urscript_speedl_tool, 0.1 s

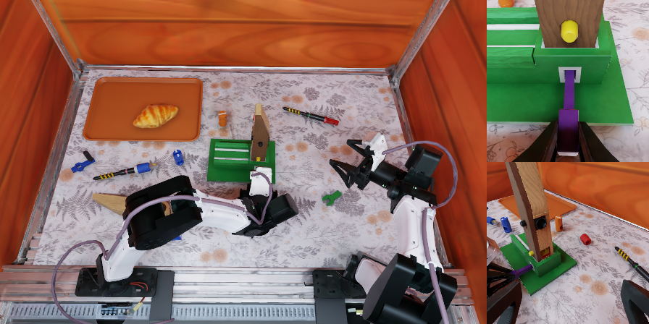R 272 745 432, -72 25 65, 67 1 74, 77. L 66 917 422, 4 54 84, 100 1 -5, 14. Camera 957, 2 88 48, 100 -3 0

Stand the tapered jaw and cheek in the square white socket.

speedl(in_tool([0.000, 0.000, 0.000, 0.00, 0.00, 0.00]), a=5) # right
rq_move(37) # right
speedl(in_tool([0.011, -0.001, 0.021, 0.00, 0.00, 0.00]), a=5) # left
rq_move(255) # left
